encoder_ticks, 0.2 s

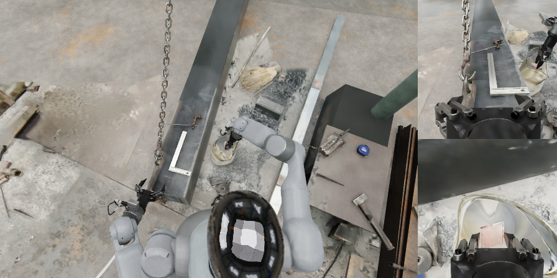R joints 26 87 -116 46 95 -29 -32, 590 -32 178, 3 23 -97, 89 -45 -8, 45. L joints 109 -80 -76 -136 -13 35 46, 303 337 404, 79 -21 -58, -27 -96 -1, 97. Camera 19 57 1546, 41 2 -91, 1 -100 -2
2339,3036,727,2567,3125,1716,1681,45,3291,1137,1187,498,1896,2445,2569,97

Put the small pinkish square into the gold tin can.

2276,3067,718,2476,3114,1728,1658,0,3291,1137,1187,498,1896,2445,2569,97
